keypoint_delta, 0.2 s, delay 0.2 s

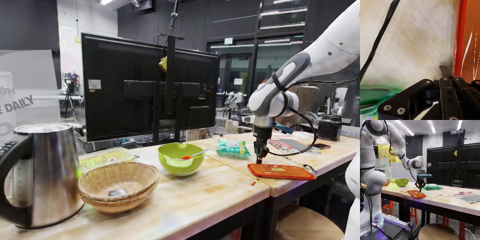R 367 316 804, 0 100 0, -7 0 -100, 0. Camera 331, 1 17 98, 100 -4 0

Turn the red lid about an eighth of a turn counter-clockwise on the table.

R501431515503500539497499458
